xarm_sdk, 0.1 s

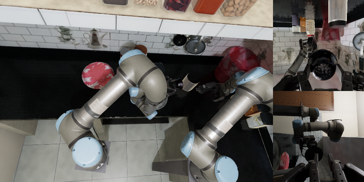R 492 -294 331, -30 93 23, 7 -22 97, 28. L 492 -135 327, 35 -93 -5, 94 35 1, 65. Camera -36 190 1173, 45 -7 -89, 11 -98 13
right.set_servo_cartesian([491.9, -293.6, 330.5, 76.9, -0.1, -162.2])
right.set_gripper_position(270)
left.set_servo_cartesian([492.3, -135.1, 327.1, 167.0, 87.3, 97.6])
left.set_gripper_position(634)

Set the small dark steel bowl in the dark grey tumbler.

right.set_servo_cartesian([491.4, -294.8, 333.6, 76.7, 0.0, -162.0])
right.set_gripper_position(274)
left.set_servo_cartesian([473.4, -190.6, 364.0, 0.5, 79.9, -70.8])
left.set_gripper_position(245)
